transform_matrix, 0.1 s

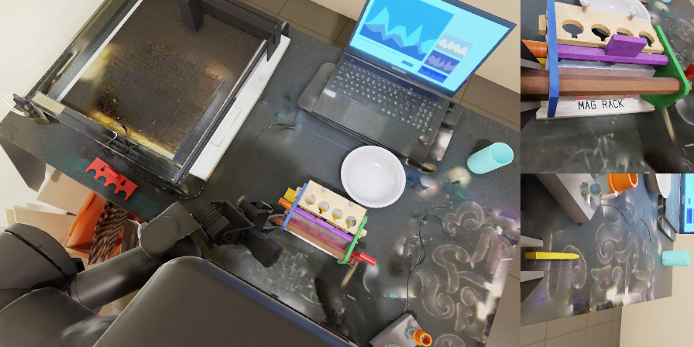R 121 -500 46, 85 14 -51, 16 -99 0, 25. L 284 40 93, 45 -47 -76, -86 0 -51, 31. Camera 166 16 899, 24 13 -96, 49 -87 0
right matrix: 0.499 0.158 0.852 0.121 0.079 -0.987 0.137 -0.500 0.863 -0.001 -0.505 0.046; gripper: 0.025
left matrix: -0.239 -0.862 0.447 0.284 -0.881 -0.001 -0.473 0.040 0.408 -0.507 -0.759 0.093; gripper: 0.031

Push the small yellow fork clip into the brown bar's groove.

right matrix: 0.495 0.159 0.854 0.122 0.081 -0.987 0.137 -0.498 0.865 0.001 -0.501 0.041; gripper: 0.024
left matrix: -0.238 -0.862 0.447 0.284 -0.881 -0.001 -0.472 0.041 0.408 -0.506 -0.760 0.093; gripper: 0.000
